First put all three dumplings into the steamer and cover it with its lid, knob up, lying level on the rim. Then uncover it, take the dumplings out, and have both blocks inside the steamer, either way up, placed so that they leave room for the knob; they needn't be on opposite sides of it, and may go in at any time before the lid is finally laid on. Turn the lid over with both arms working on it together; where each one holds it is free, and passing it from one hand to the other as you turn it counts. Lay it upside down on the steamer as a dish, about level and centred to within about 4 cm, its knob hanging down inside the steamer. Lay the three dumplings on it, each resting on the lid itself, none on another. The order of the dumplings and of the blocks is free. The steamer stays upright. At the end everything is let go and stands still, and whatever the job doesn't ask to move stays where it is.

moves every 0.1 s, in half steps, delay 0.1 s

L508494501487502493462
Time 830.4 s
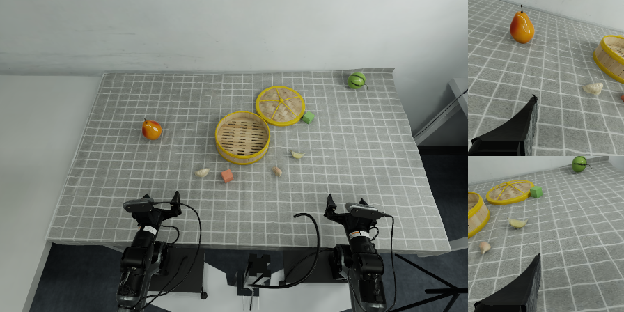C562 R592707322508540591599510487100 L442705326508540591598480501100

L520488502474504487462
L528480506465504482476
L533476512462504482495
L538478518461500483500
L542480523457498485500
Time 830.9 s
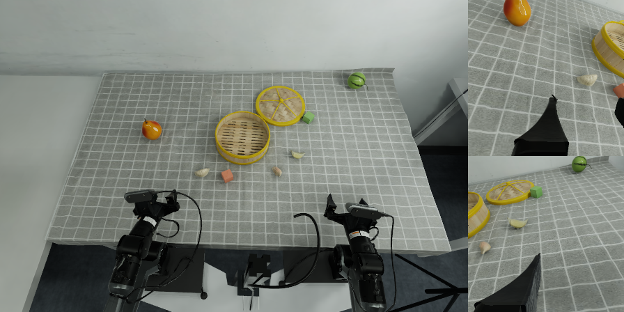C562 R592707322508540591599510487100 L445703327513557581597474503063

L551484531458494490500
L553486537458490495500
L558492546463484502500
L564498548464484506500
L554502539474486506500
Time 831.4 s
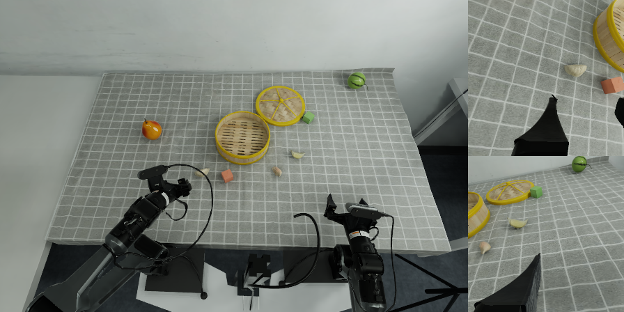C562 R592707322508540591599510487100 L456701334513578561595472515063

L556508535481486508500
L562516532483488511500
L568518533484486513500
L572520532488486514500
L575526527491486515500
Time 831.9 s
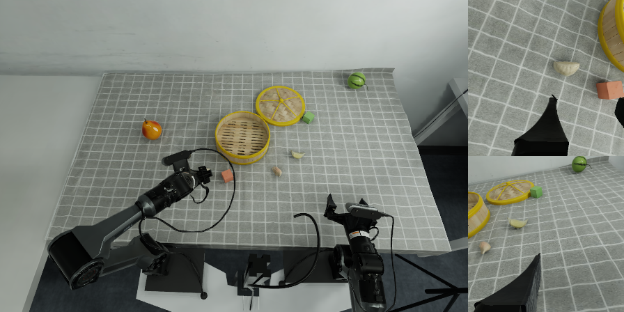C562 R592707322508540591599510487100 L469704341502587549595483527063

L573526524496486514500
L572530519498486514500
L571532515501488514500
L566532511503490513500
L546522506503492510500
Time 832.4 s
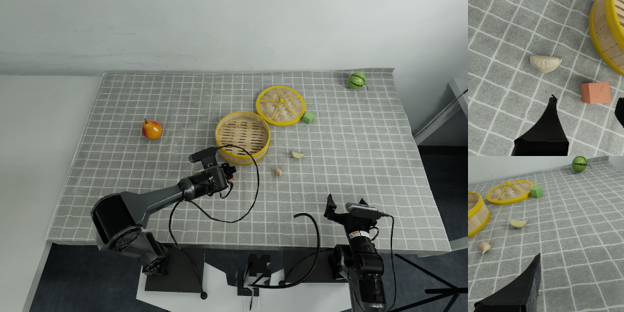C562 R592707322508540591599510487100 L485711346490588546594493534063

L537518504503492507500
L531516501503494507500
L530516499505494506500
L527514499505496506500
L523510500504496505500
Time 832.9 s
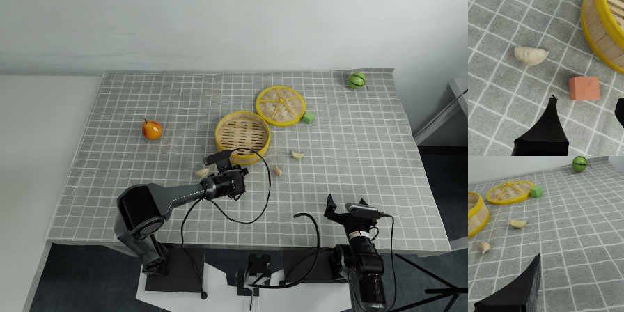C562 R592707322508540591599510487100 L492715346484587547593497537063

L518508501504496505500
L516508500504496505500
L516508500504498505500
L516506500504498505500
L514504499
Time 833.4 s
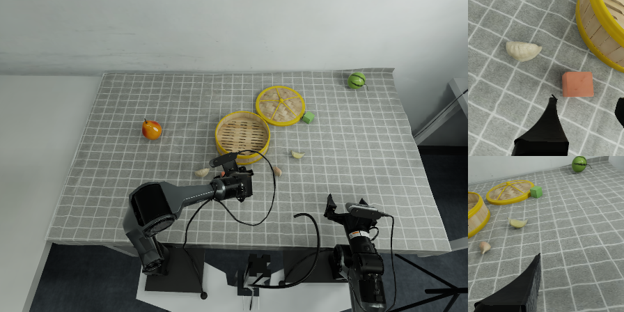C562 R592707322508540591599510487100 L496718346481586548592499538063

L507500499
hold
hold
hold
L492520512501494502500
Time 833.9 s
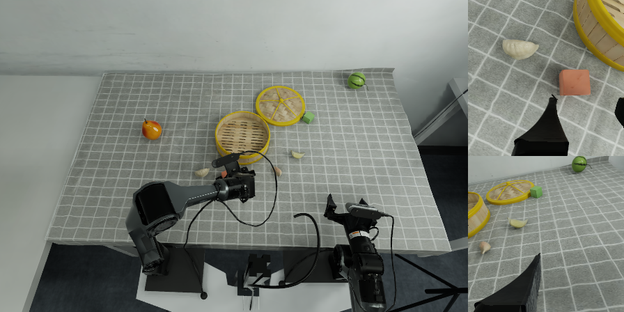C562 R592707322508540591599510487100 L497718346480585548592499539063

L484542525501492502500
L481556533501494502500
L480562536
L486552527
L489540519
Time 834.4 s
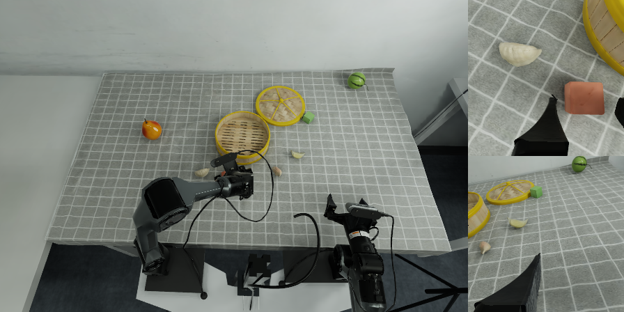C562 R592707322508540591599510487100 L495725351477584549591501542063

L495524509500500497460
L495514504499500498460
L496508501499500498460
L497506500499500498467
L497506500499500498468
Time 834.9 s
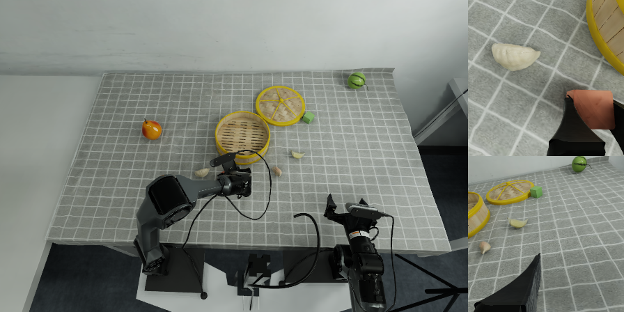C562 R592707322508540591599510487100 L494729353478584549591500542033

L496506498499500498469
L497506500
L496466498
L497426497
L497390497
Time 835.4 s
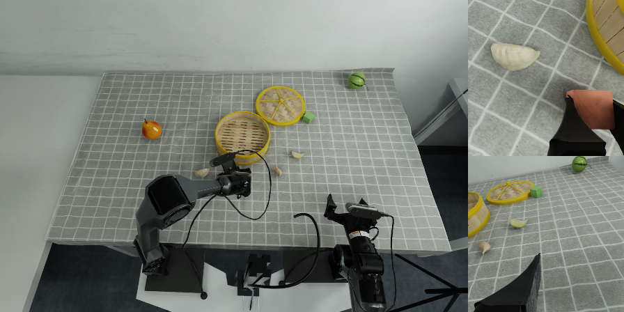C562 R592707322508540591599510487100 L494728353478585549591499542032

L497368500
L496406498
L495448497
L496480495
L500486497
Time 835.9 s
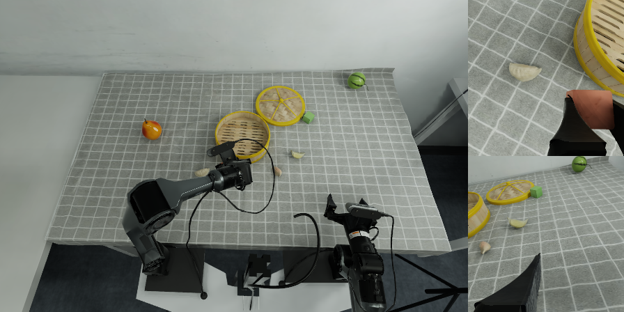C562 R592707322508540591599510487100 L493712354478584549591499542032

L500486497
L502486499
L502488499
L502492499
L502496499
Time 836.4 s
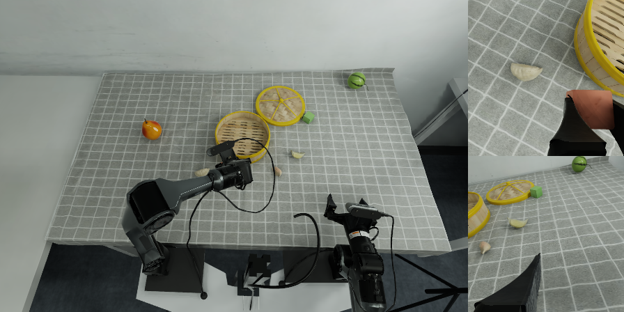C562 R592707322508540591599510487100 L493711353478585548591500542032

hold
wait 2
L503488526
L507476553
L505478555
L500492564498498504490
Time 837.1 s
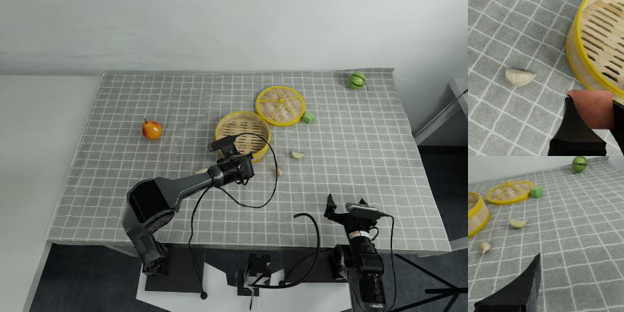C562 R592707322508540591599510487100 L495707358480585549591497542032

L500502574498496504490
L504504582
L504506584
L503508587498496504490
L505508586
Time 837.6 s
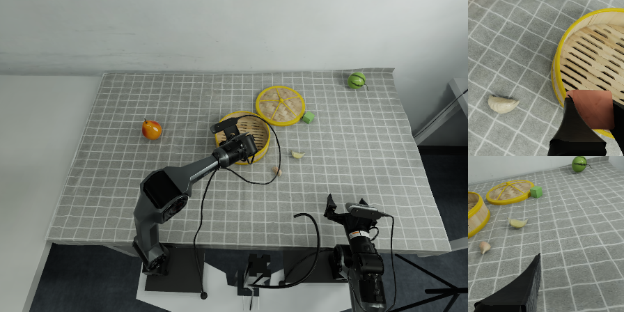C562 R592707322508540591599510487100 L497705373478584549590498543032

L502510586
L503510587498498501490
L504510584
L502522583498496501490
L502534583
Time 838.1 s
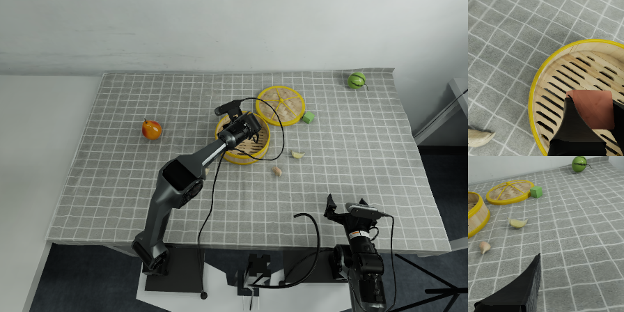C562 R592707322508540591599510487100 L499705389478584549590498544032

L499540575
L494552559
L490556542
L491554530
L493548526500498500490
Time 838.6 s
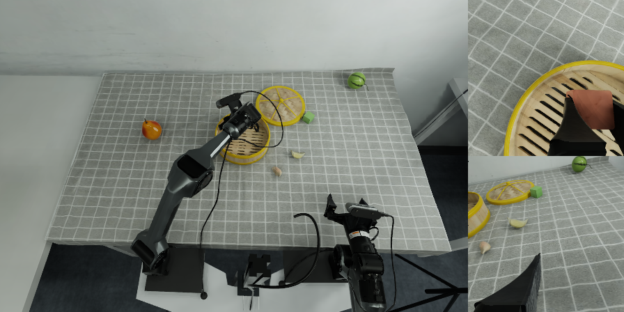C562 R592707322508540591599510487100 L498713403475585547588501547032

L498532522
L499526521
L498524520
L498524520
L495526519
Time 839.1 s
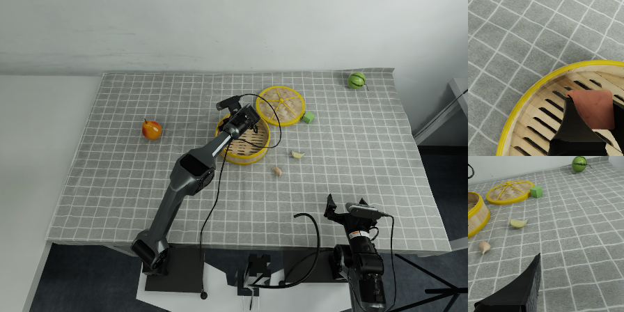C562 R592707322508540591599510487100 L498719405474585546589502546032

L495526519
L494526518
L494526515
L496520514502498499519
L494516512503498500519
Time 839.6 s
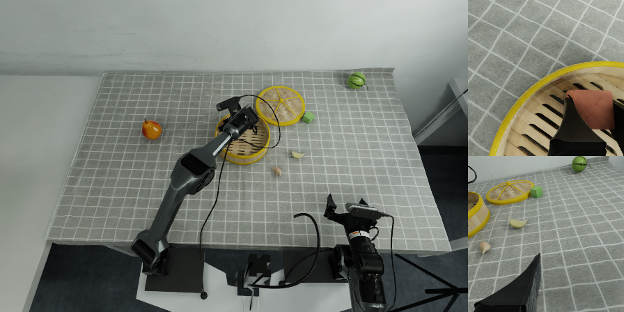C562 R592707322508540591599510487100 L498721406475585546589501546032

L495514509503498500516
L495510509
L495510509
L495510509
L496508508
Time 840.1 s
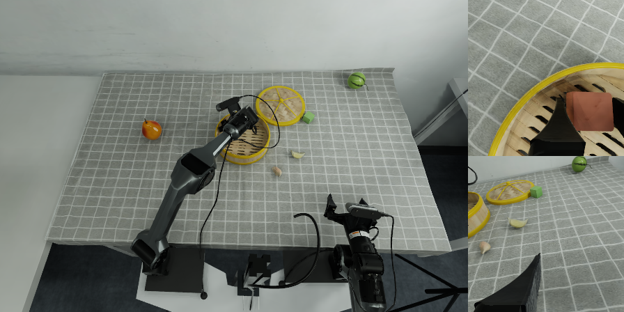C562 R592707322508540591599510487100 L497722407475585546588501547049

L497508505
L498506501
hold
hold
hold
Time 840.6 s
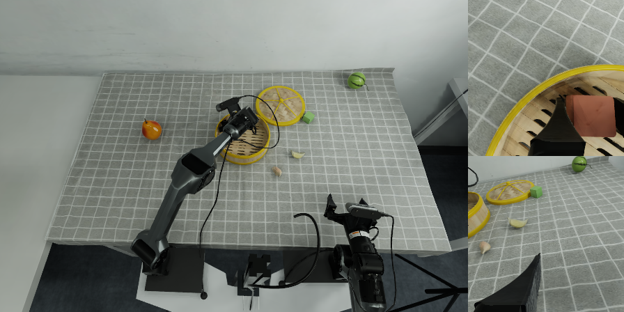C562 R592707322508540591599510487100 L497723408475585547588500547049

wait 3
L504466486
L510430471
L509418460496514501508
L508414453493528503508
L501434450490540503500
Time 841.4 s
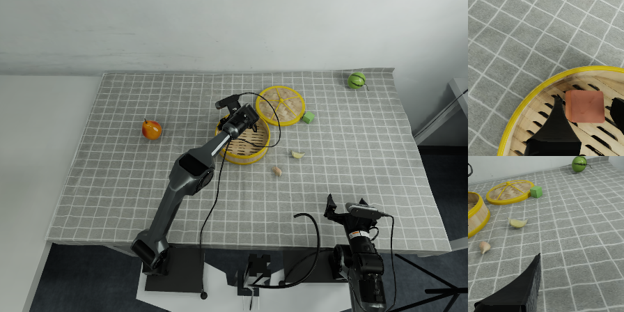C562 R592707322508540591599510487100 L497716405476585547589501545054

L494454448487544506500
L490470449488548504500
L484476451488548504500
L480482452488548502500
L476486455488548502500
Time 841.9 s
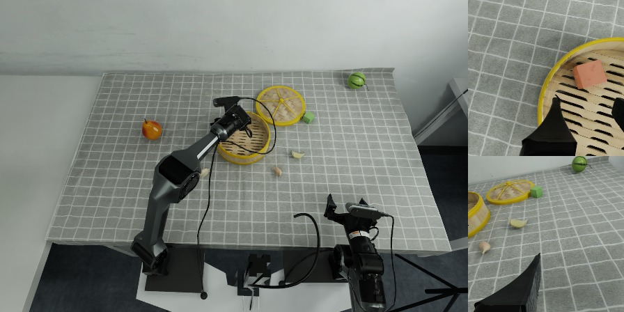C562 R592707322508540591599510487100 L494708394486588545598508516056

L476490455488548502500
L476490455490548503500
L475492453491548502500
L475492453491548502500
L476492455490548500500
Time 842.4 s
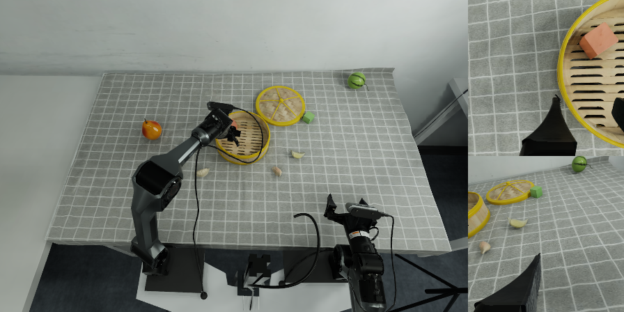C562 R592707322508540591599510487100 L488708386495592539599511487056

L476492455488548502500
L475492453490550503500
L477492452491550502500
L477494452491548502500
L475498453490548500500
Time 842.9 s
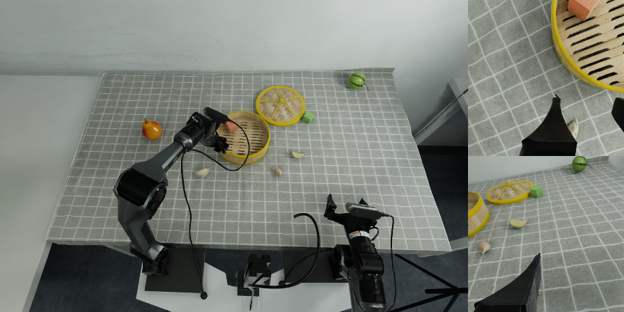C562 R592707322508540591599510487100 L480708375505595530587511452056

L475502453488548502500
L474506452488548502500
L474512449487548503500
L476516448487548503500
L478518451487546503500
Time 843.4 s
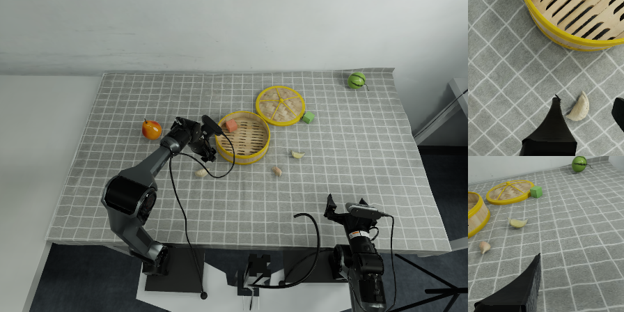C562 R592707322508540591599510487100 L474710367510597520567508426056

L482518458488540502500
L487514464490534500500
L494506474492522499500
L498504478493518498500
L499504480494516499500
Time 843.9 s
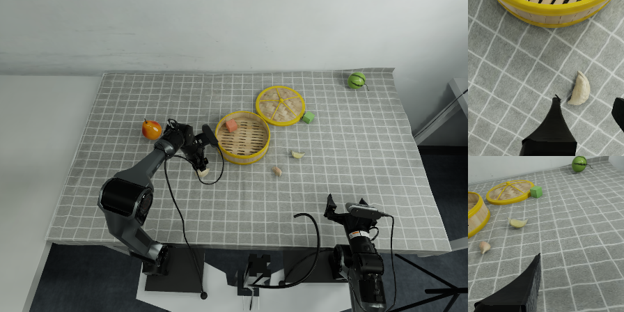C562 R592707322508540591599510487100 L470714361512599511548504412056

L498506478494516499500
L495506478494516499500
L495506478493516498500
L497506480493516498500
L501502482493512498500
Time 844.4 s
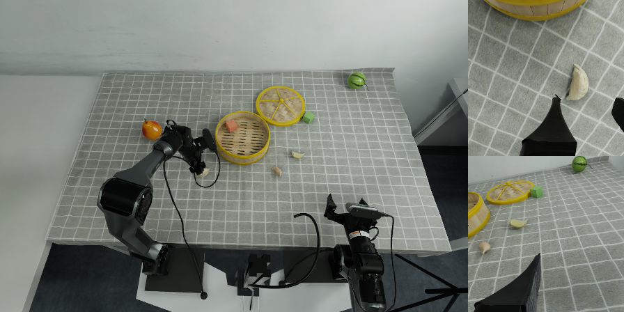C562 R592707322508540591599510487100 L468716359512599508539503408056

L503500485496508498500
L506498488496504498500
L505498491
L505496491
L504496492
L505496493
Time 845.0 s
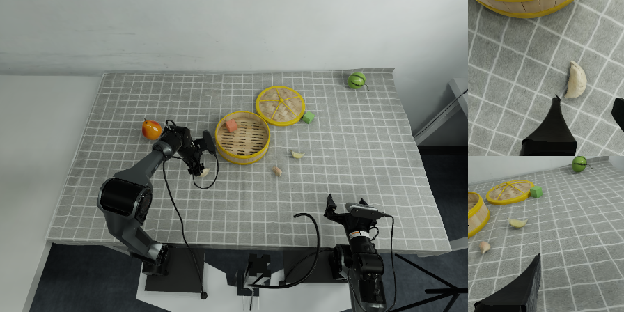C562 R592707322508540591599510487100 L467717358512599506536501407056

L503496495
L503496497
hold
hold
hold
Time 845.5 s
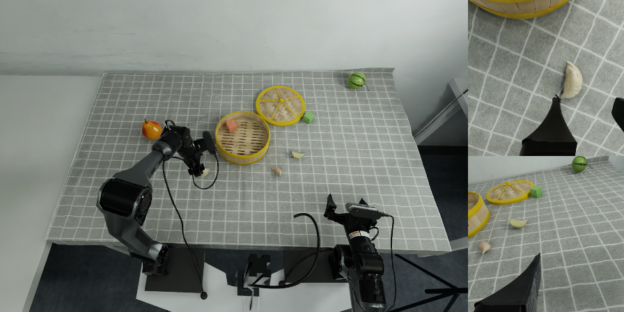C562 R592707322508540591599510487100 L468716357512599505535500407056

L502528509
L505556516
L508578517
L511588517
L510572512
L510554510
L508532507502502499460
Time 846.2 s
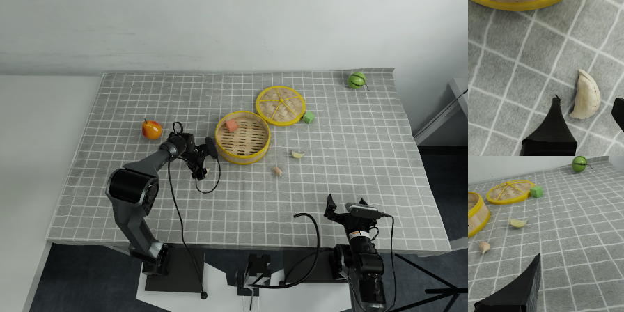C562 R592707322508540591599510487100 L469729358512599504536499407056

L507520505502504499460
L504512502500502500460
L503512503501502502477
L503512503501500502481
L503510503501500502481
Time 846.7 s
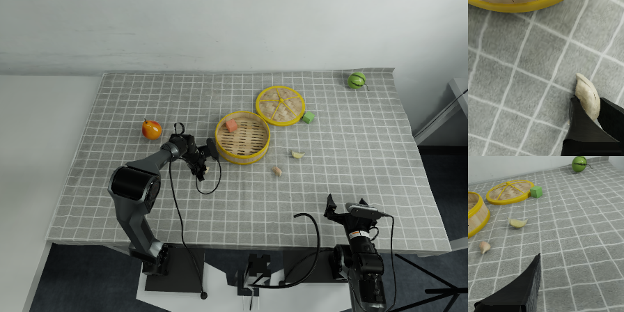C562 R592707322508540591599510487100 L469731359513599504535499406020

L501508502501500502481
L503468500
L503426500
L502390499
L497368497
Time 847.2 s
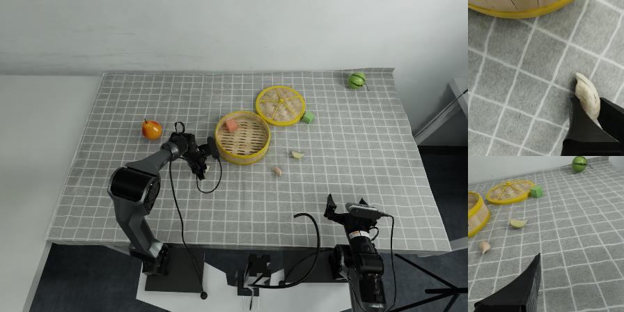C562 R592707322508540591599510487100 L470727360513599505535500406020

L496404495
L497446493
L494478492
L496486495
L497486497
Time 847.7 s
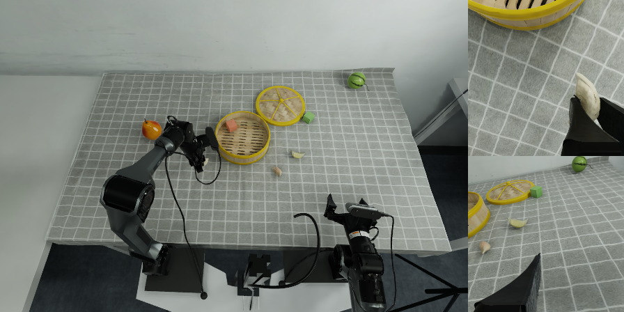C562 R592707322508540591599510487100 L470714360513599504534500406020

L496486498
L497488500
L499490498
L500494500
hold
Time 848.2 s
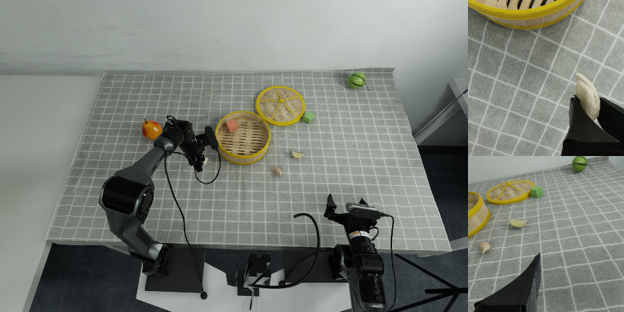C562 R592707322508540591599510487100 L470712359512599505535500406020

hold
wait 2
L517488517499486498490
L530476535500470497490
L546478551499458498490
L551490554497454500490
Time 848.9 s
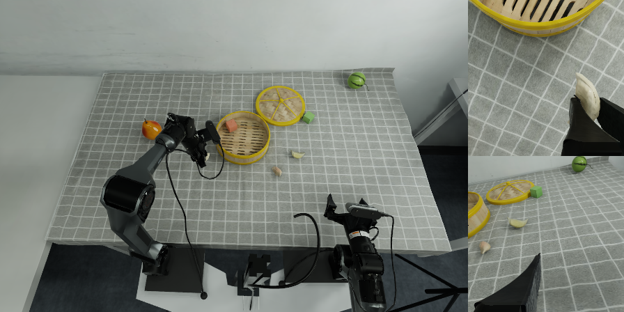C562 R592707322508540591599510487100 L473709363513599507544501410020

L552500555497452500490
L552506555497452500490
L552508555497452500490
L552508555496452498490
L552510555496452498490
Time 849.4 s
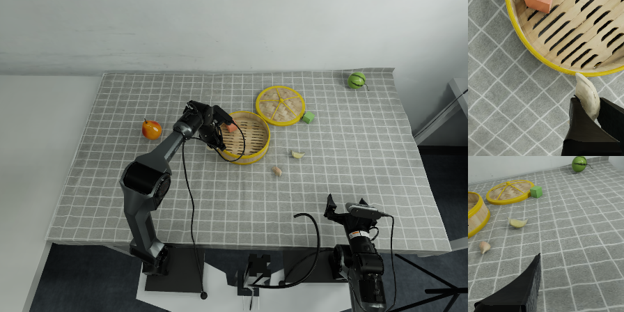C562 R592707322508540591599510487100 L484707376510599512571501429020

L552512555499454498490
L549528551499454498490
L543540547499454498490
L529556533497462500490
L518560522496470501490
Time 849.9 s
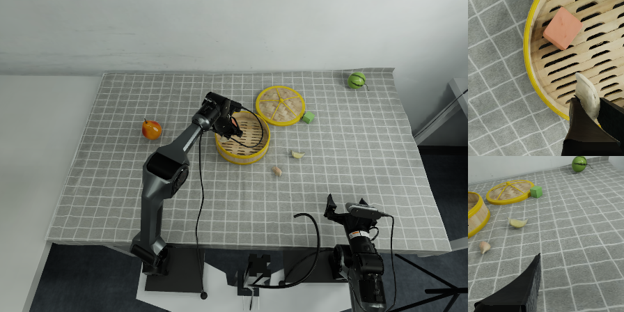C562 R592707322508540591599510487100 L494711386507599514590499456020

L510556515497480503490
L510542515500486500490
L510534515503494500490
L508528514
L507528512
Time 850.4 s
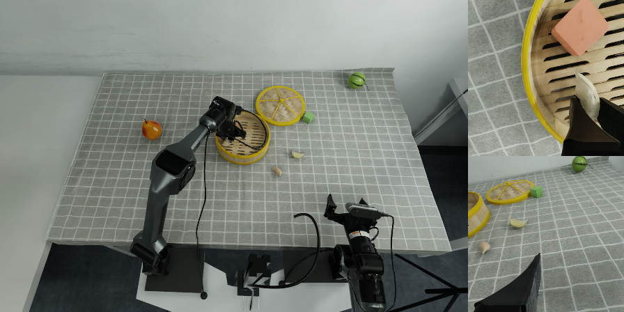C562 R592707322508540591599510487100 L495720388504599511594500467020

L506528511
L505528506
L504532505
L503532503
L503526503502500499519
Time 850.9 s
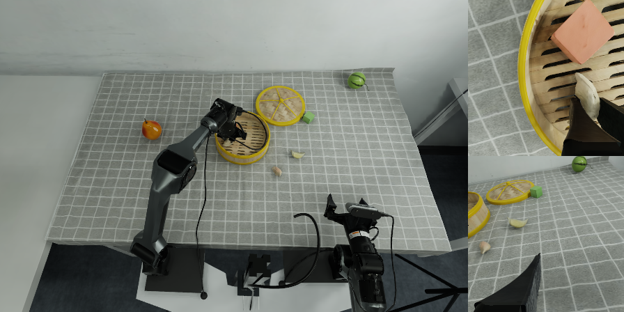C562 R592707322508540591599510487100 L496723389504599513594500467020

L503520503502500499519
L503516503500500500516
L501512502
L501512502
L501512502
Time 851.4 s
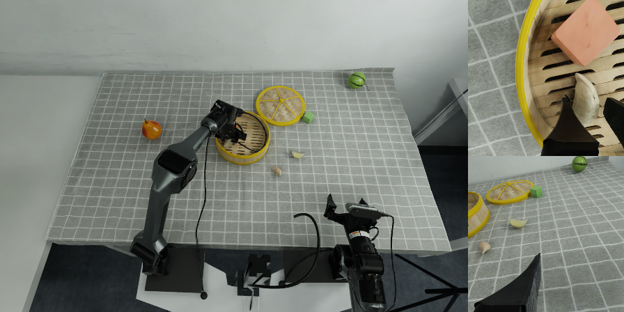C562 R592707322508540591599510487100 L496724389504599513595500467038

L501510502
L501508502
L500504500
hold
hold
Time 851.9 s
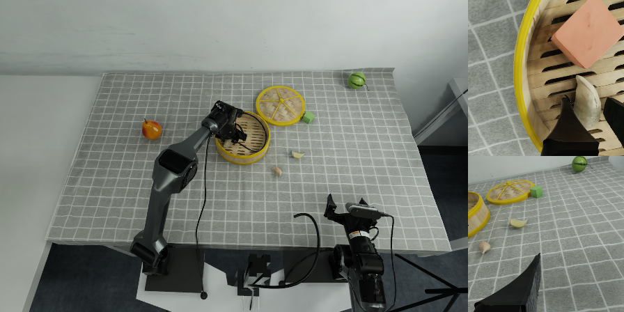C562 R592707322508540591599510487100 L496725389504599513595500467038

hold
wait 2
R489486506489492499460 L499470496
R479474512479484496460 L498440494
R479470512480484498469 L497436493
R477468516479484496488 L488420482506500498500
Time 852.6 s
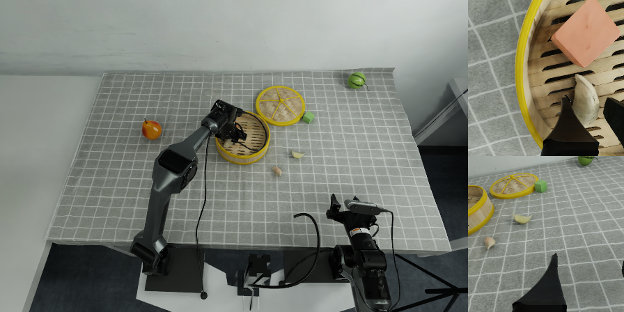C562 R590706322504545589599510490066 L496724389504599513595500467038

R477472519477484493500 L477416472510500497500
R478474520477484493500 L474422467512500496500
R476476527478482492500 L460442460516498495500
R471478531475480492500 L450460453519498495500
R471480531477482490500 L447474456519496495500
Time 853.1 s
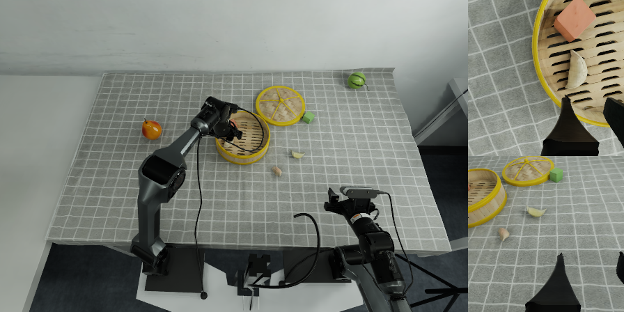C562 R584700327495559581600506502055 L491709382506598518594500467038

R466484535477480493500 L442478457521496494500
R463490537475480492500 L438482455522496492500
R467492539477482490500 L439484456522496492500
R460496540478482492500 L439486456522498492500
R459500541477480490500 L440486454522498492500
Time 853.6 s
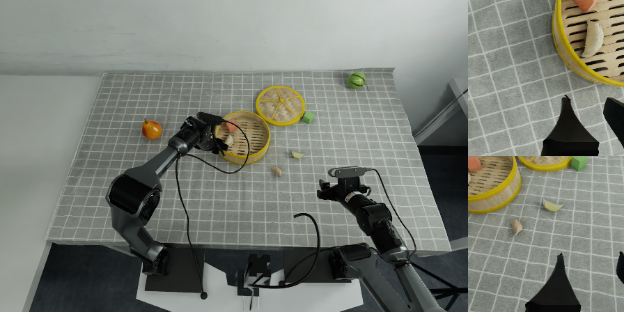C562 R578697333488571570599503514055 L481707371509595529595500469038

R460502540477480490500 L441486455521498494500
R457508542477480490500 L440486454522500495500
R451514542477480490500 L438486452522500495500
R450518540478480492500 L441486452522500495500
R449524539477480490500 L441486452522500495500
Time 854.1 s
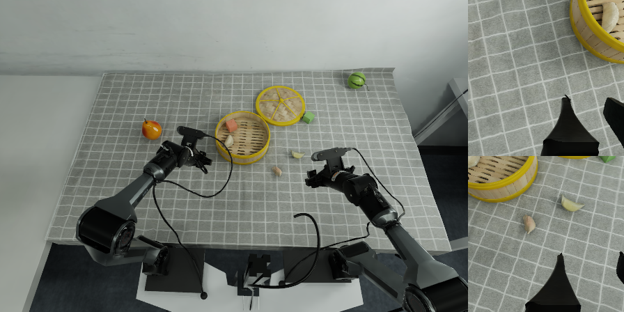C562 R568699343484583554596500528055 L467706359513590542596500471038

R446530538477478490500 L441486450522500495500
R445528537480480491500 L444488453521500494500
R442536534478478489500 L448488454519500495500
R440542530478480489500 L451488458519500495500
R444542527478480489500 L456488461516500495500
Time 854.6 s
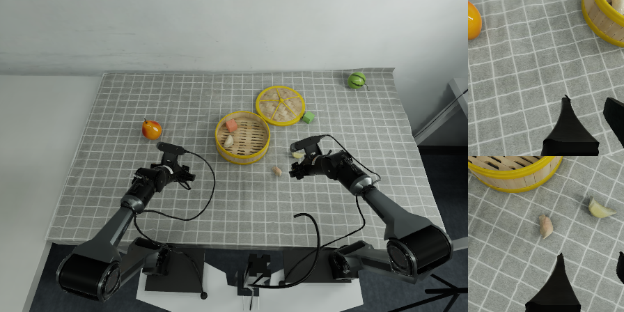C562 R557706351484591539591499541055 L455704348515583553596500472038

R463528517485486494500 L473490476512500496500
R469524512488488494500 L490492490509502498500
R472524510489490496500 L497494497
R472524510491490495500 L500496500
R477522506491492495500 L498494501
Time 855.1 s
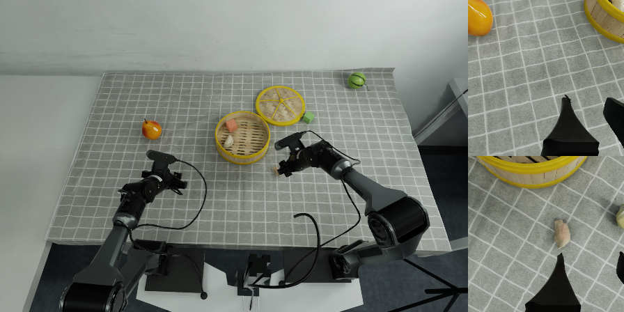C562 R549712354485595528587499549055 L450703343517580558596500472038

R481518505492492496500 L498494501
R485514504492494496500 L498496501
R485512504495494497500
R485512504495494497500
R485512504495494497500
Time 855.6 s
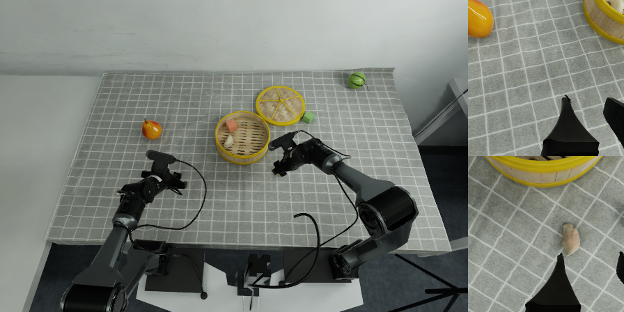C562 R546716355486596524585499553055 L450703343517579559596500472038

R488510504495494497500
R493506501496496498500
hold
hold
hold
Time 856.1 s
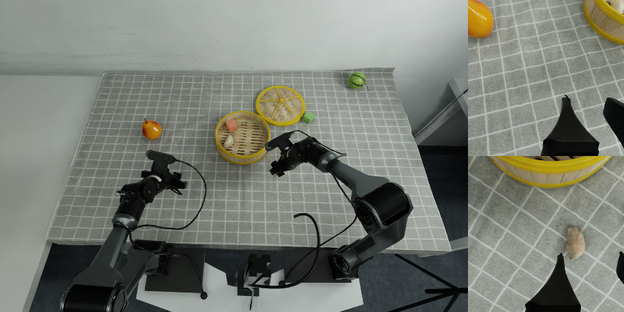C562 R544718356487597522584499554055 L450703343517579559596500472038

R496528501497508500500
R493556501497516500500
R491572508500516500500
R492576512500512500500
R496560514503506500500
R497544512
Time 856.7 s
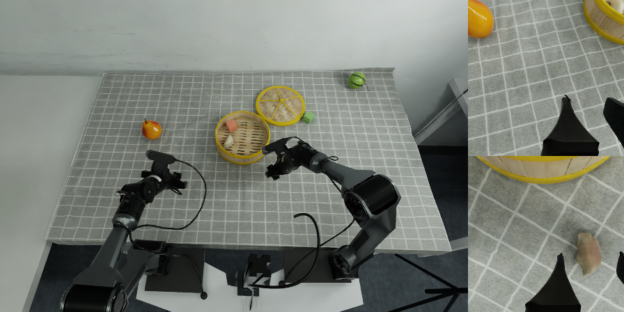C562 R542729356488597520588501548055 L450703343517579559596500472038

R501524507503502500495
R502512506502500499495
R503506503502500499492
R504504502502500499492
R503504503502500499492
